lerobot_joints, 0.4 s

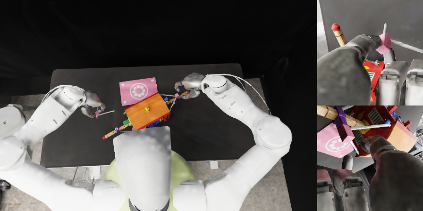R joints 102 -52 -28 85 -84 7 22, 485 -159 185, -13 39 -91, -90 -43 -5, 25, tips -41 -75 199, -37 -106 197, -20 -74 103, 1 -77 96, 20 -84 87. L joints 106 -64 -30 92 -115 25 34, 402 276 138, -29 10 -95, 77 -57 -29, 13, tips -42 82 195, -40 104 196, -20 74 102, 0 76 96, 18 82 86. Camera 58 -20 1217, 33 -2 -94, -3 -100 1
{"right_j1.pos": 102.0, "right_j2.pos": -51.8, "right_j3.pos": -28.4, "right_j4.pos": 85.2, "right_j5.pos": -83.8, "right_j6.pos": 6.7, "right_j7.pos": 22.5, "right_grip.pos": 27, "right_thumb_x.pos": -41.0, "right_thumb_y.pos": -75.5, "right_thumb_z.pos": 199.0, "right_index_x.pos": -37.2, "right_index_y.pos": -106.3, "right_index_z.pos": 197.1, "right_middle_x.pos": -19.8, "right_middle_y.pos": -74.3, "right_middle_z.pos": 102.7, "right_ring_x.pos": 0.9, "right_ring_y.pos": -77.1, "right_ring_z.pos": 96.3, "right_little_x.pos": 20.2, "right_little_y.pos": -84.1, "right_little_z.pos": 86.8, "left_j1.pos": 105.5, "left_j2.pos": -63.8, "left_j3.pos": -30.0, "left_j4.pos": 91.9, "left_j5.pos": -114.8, "left_j6.pos": 25.0, "left_j7.pos": 34.2, "left_grip.pos": 14, "left_thumb_x.pos": -41.5, "left_thumb_y.pos": 81.7, "left_thumb_z.pos": 195.2, "left_index_x.pos": -40.3, "left_index_y.pos": 103.7, "left_index_z.pos": 195.7, "left_middle_x.pos": -19.7, "left_middle_y.pos": 73.8, "left_middle_z.pos": 101.5, "left_ring_x.pos": 0.2, "left_ring_y.pos": 75.7, "left_ring_z.pos": 96.3, "left_little_x.pos": 17.6, "left_little_y.pos": 81.8, "left_little_z.pos": 86.1}

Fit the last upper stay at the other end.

{"right_j1.pos": 101.9, "right_j2.pos": -54.5, "right_j3.pos": -27.6, "right_j4.pos": 86.8, "right_j5.pos": -80.4, "right_j6.pos": 7.3, "right_j7.pos": 23.1, "right_grip.pos": 29, "right_thumb_x.pos": -40.7, "right_thumb_y.pos": -76.2, "right_thumb_z.pos": 198.7, "right_index_x.pos": -37.1, "right_index_y.pos": -105.7, "right_index_z.pos": 196.8, "right_middle_x.pos": -19.7, "right_middle_y.pos": -74.1, "right_middle_z.pos": 102.8, "right_ring_x.pos": 0.9, "right_ring_y.pos": -77.1, "right_ring_z.pos": 96.3, "right_little_x.pos": 20.2, "right_little_y.pos": -84.1, "right_little_z.pos": 86.8, "left_j1.pos": 109.6, "left_j2.pos": -65.7, "left_j3.pos": -31.2, "left_j4.pos": 96.3, "left_j5.pos": -115.7, "left_j6.pos": 24.1, "left_j7.pos": 35.7, "left_grip.pos": 0, "left_thumb_x.pos": -41.5, "left_thumb_y.pos": 81.7, "left_thumb_z.pos": 195.3, "left_index_x.pos": -40.3, "left_index_y.pos": 103.6, "left_index_z.pos": 195.7, "left_middle_x.pos": -19.6, "left_middle_y.pos": 73.7, "left_middle_z.pos": 101.6, "left_ring_x.pos": 0.2, "left_ring_y.pos": 75.7, "left_ring_z.pos": 96.3, "left_little_x.pos": 17.6, "left_little_y.pos": 81.8, "left_little_z.pos": 86.1}
